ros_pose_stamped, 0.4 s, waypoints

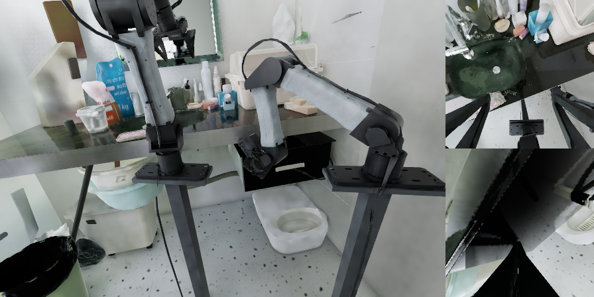R 312 46 101, 79 20 -58, -22 -79 -57, 0. L 275 289 566, 46 -1 -89, 0 -100 1, 98. Camera -412 -2 539, 88 22 -42, 20 -98 -10
right_pose: {position: {x: 0.3123, y: 0.0463, z: 0.1006}, orientation: {x: -0.859, y: 0.231, z: -0.397, w: 0.225}}
right_gripper: {position: 0.0000}
left_pose: {position: {x: 0.2751, y: 0.2891, z: 0.5659}, orientation: {x: 0.972, y: 0.000, z: 0.235, w: 0.004}}
left_gripper: {position: 0.0981}

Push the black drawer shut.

right_pose: {position: {x: 0.2859, y: 0.0369, z: 0.1047}, orientation: {x: -0.854, y: 0.240, z: -0.400, w: 0.232}}
right_gripper: {position: 0.0179}
left_pose: {position: {x: 0.2753, y: 0.2891, z: 0.5660}, orientation: {x: 0.972, y: 0.000, z: 0.236, w: 0.004}}
left_gripper: {position: 0.0982}
